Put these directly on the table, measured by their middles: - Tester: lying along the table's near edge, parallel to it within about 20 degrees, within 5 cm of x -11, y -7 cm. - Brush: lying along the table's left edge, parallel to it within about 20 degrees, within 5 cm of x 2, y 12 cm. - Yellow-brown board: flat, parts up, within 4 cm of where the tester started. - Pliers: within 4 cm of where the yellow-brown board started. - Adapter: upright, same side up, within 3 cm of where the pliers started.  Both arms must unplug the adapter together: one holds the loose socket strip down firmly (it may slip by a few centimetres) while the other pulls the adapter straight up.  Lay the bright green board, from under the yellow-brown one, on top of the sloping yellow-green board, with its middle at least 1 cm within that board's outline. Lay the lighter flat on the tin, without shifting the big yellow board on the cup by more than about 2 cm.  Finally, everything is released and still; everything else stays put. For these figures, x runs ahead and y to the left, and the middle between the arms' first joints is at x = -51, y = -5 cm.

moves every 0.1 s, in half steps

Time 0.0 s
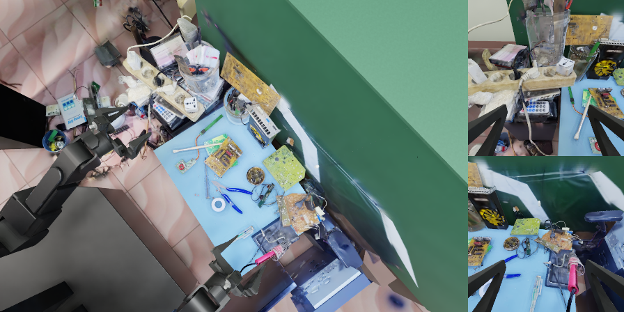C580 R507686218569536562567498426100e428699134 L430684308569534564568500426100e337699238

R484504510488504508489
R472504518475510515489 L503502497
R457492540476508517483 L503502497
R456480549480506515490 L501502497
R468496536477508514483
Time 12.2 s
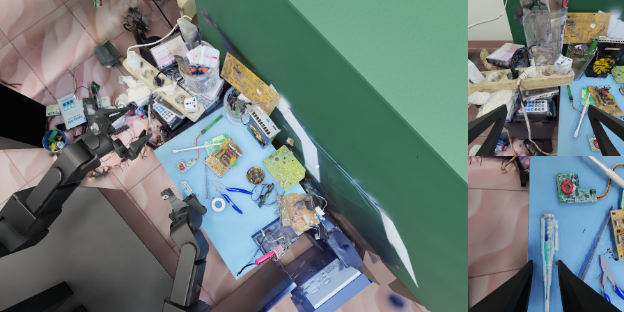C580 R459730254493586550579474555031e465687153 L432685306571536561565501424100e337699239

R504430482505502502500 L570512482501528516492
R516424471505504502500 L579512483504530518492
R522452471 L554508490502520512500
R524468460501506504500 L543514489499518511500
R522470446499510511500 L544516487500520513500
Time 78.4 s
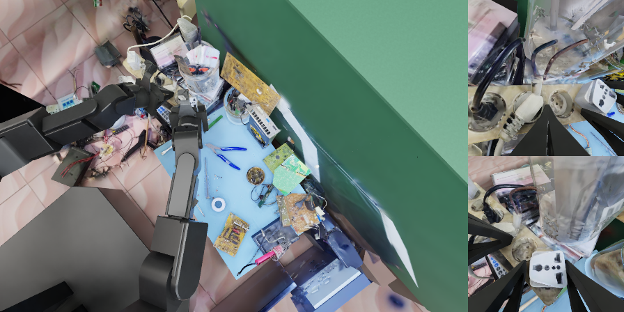C580 R464696324494560580600501507042e467659208 L451697332566566535566470432000e346669293

R502504499499500498460 L499506498
R501506497499500498464 L499506498
R499504498499500498464 L499506498
R499504498500500500464 L499506498
R499504498 L492520494498500505500
R499506498 L486536490494500508500
R496482506504498499490 L479552488493498511500
R491458516509498497490 L471572483490498514500
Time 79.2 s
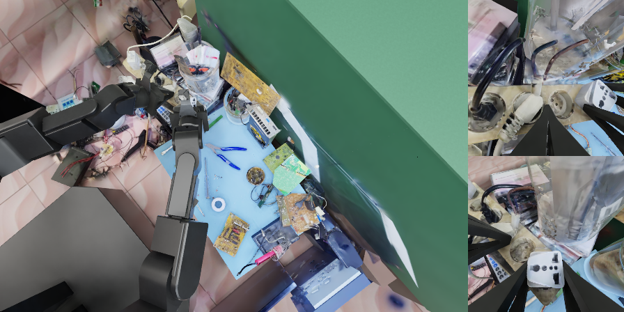C580 R464696324494560580600501507037e467659208 L451697332566566535566469432000e346669293

R486440520514496497490 L462590477488498519500
R480424522516494497490e513480506 L455610473485498524500
R472410522520494495490e514480504 L455608473485498524500
R468394524523490494490 L455608473485498524500
R459386523525488498490 L455608473485498524500
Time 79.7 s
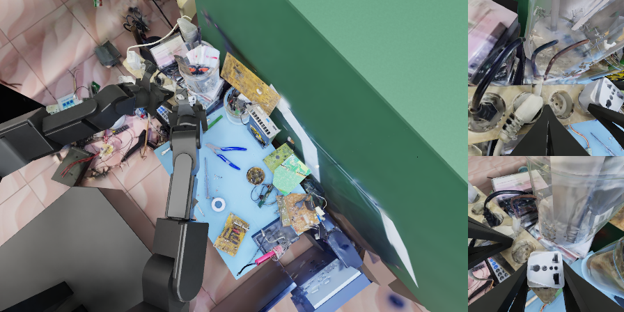C580 R464692325496558582600498507036e469658208 L451697332567566535566469432000e346669293

R453388523525488498490 L455608473485498524500
R465416504518492498490 L455606473485498524500
R494466477508498499490 L455606473485498524500
R510488461501502502490e526514464 L468580479489500517500
R524506447492506503490e532514457 L479552488493500511500
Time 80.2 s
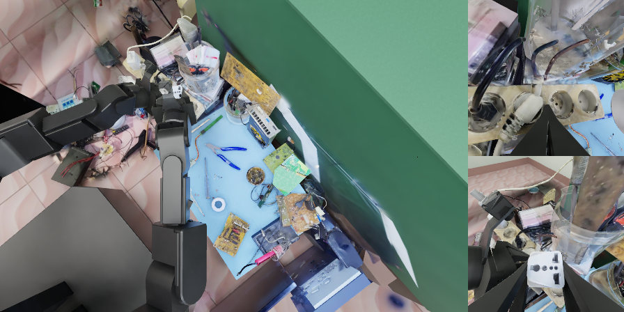C580 R459677324493551586600498509036e471658206 L451697332567566535566469432000e346669293

R519506462493502498490 L479552488493500511500
R501496461494500502490 L489524493498500505500
R499498449490500501490 L500496500500500500500
R501494460
R514500461496502501490 L499478496
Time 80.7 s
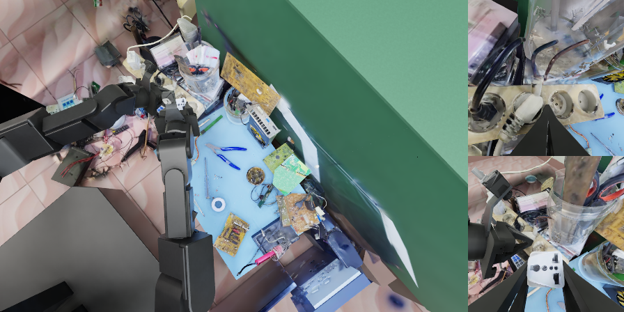C580 R461677315494558581600498509036e475659200 L450697332566566535567469432000e345669293

R512502456491504503490 L497460492
R505498466 L493438486
R504498482 L492424482505504496500
R505500490 L484428472509504495500
R505502490e511498490 L476446472509502495500
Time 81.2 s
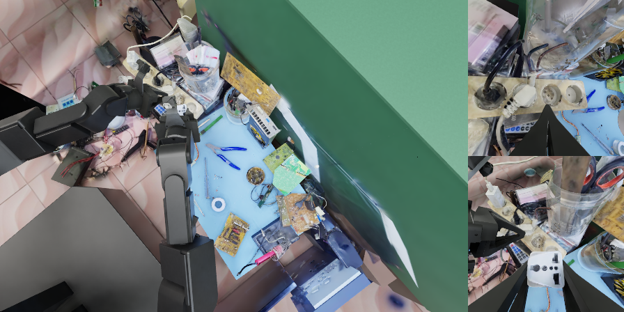C580 R461677312494561579600499508036e477660197 L448691328565568534568468434000e344668294

R505502490e511496490 L476464466505504496500
R509504489 L473480471
R508496493 L481476483506502498500
R506494494 L485474488508502497500
R506494494 L488476489506502498500
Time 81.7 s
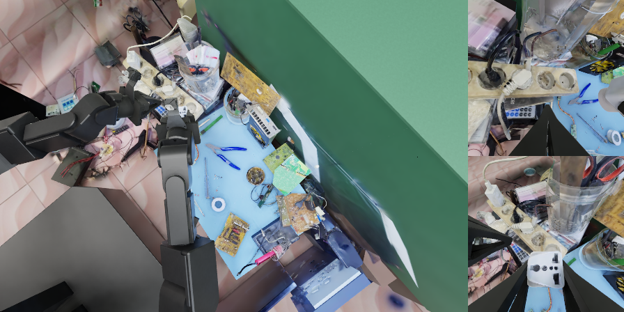C580 R461678311494561579600501507036e477660197 L443688321566567534567468433000e339669293

R506494494 L485480488
R505496496 L486480490
R503498497 L486480490
L486480490
L489480493
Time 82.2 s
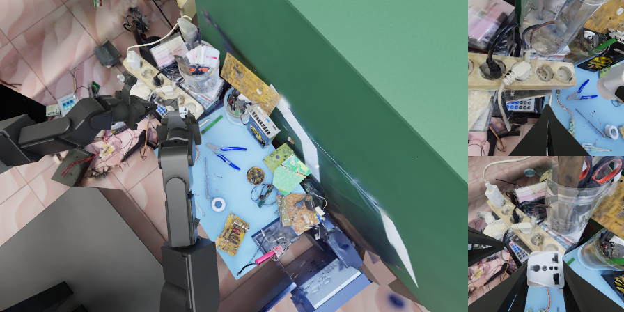C580 R461677310494560580600500507036e478660196 L441687318566568534567468433000e337669292

L491480499
L495482504
L495482504
L495482504
L495482504
L495482504
L495482504
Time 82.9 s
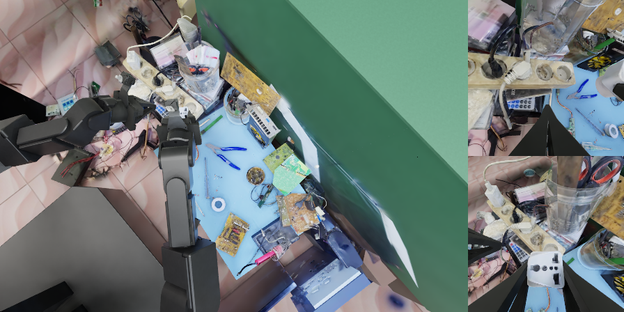C580 R462677310494560580600500507036e478660196 L440686318566567534567469433000e336669292

L499488503
L500492500
L502496499
L502496499
L500496500
L500496500
L500496500
L501496502
L501496502
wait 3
R509512484500504500490
R521524469500508500490
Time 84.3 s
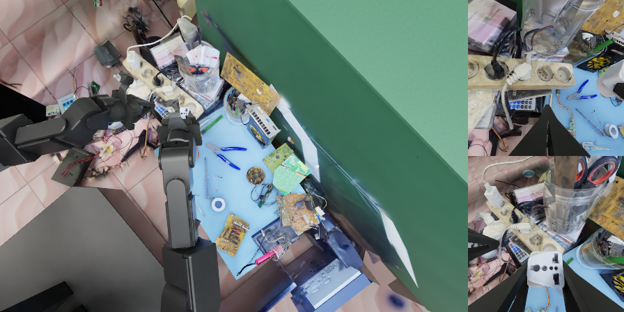C580 R463677309495560580600500506036e478661194 L440685319566567535567469432000e335669292

R530540452500512500490
R533552442497516499490
R526544447498514501490
R524534452500512500490
R529532450502514499490
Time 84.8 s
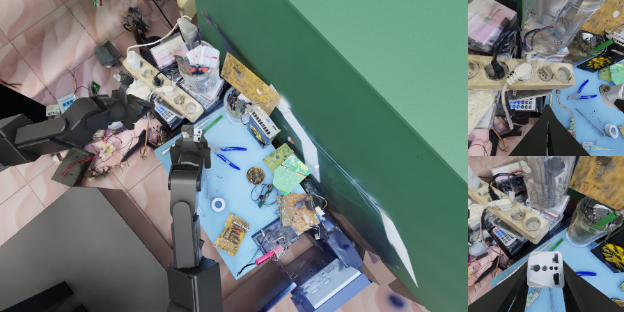C580 R470687296505561579600500493036e479668182 L440685319566567535567469432000e335669292

R530536447502514499490
R534542444499514498490
R532538447500514500490
R531534449502514499490
R533536448499514498490
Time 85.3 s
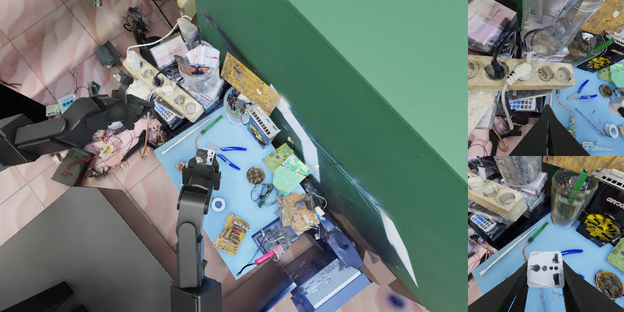C580 R478696285514560579598500482036e479674170 L440685319566567535567469432000e335669292

R534540444500516500490
R533536448500516500490e480528450
R532540445500514500490e479528450
R532540447500514500490
R535540443497516499490
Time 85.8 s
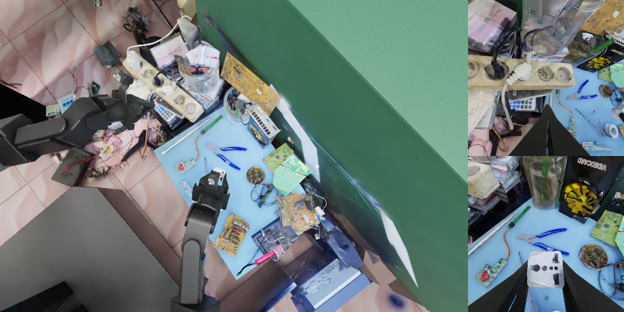C580 R486706270524560576595501469036e476679157 L440685319566567535567469432000e335669292

R537542447499516498490
R531544449500514500490
R525542455498512501490
R520548466497510499490
R514556478497506499490
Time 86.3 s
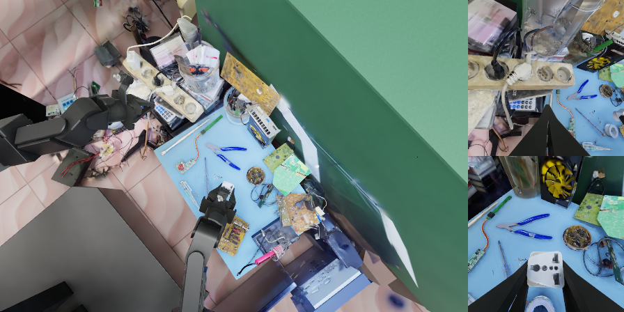C580 R491713262531559575592501461036e474682149 L440685319566567535567469432000e335669292

R507566485
R504568488494504502490
R498554494494504502490
R495540498
R491528503
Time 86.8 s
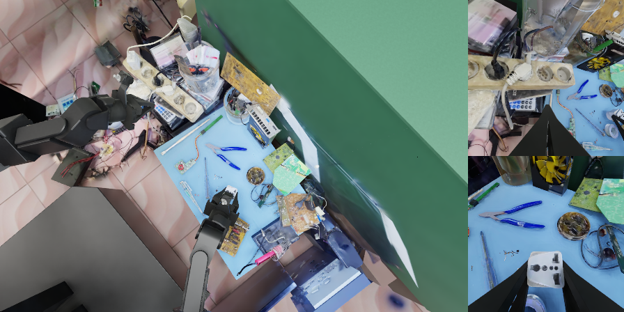C580 R494722259533559573591500459036e472683148 L440685319566567535567469432000e335669292

R491526503
R491530503
R491532503
R489530504
R488526502498500501535
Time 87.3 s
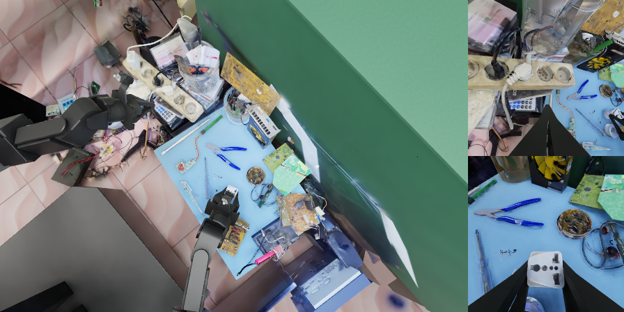C580 R495725259534559573591500458038e471683149 L440685319566567535567469432000e335669292

R488520502498500501535
R488518502496500501531
R489516504496500501510
R489516504
R489516504
R489516504
R492506503
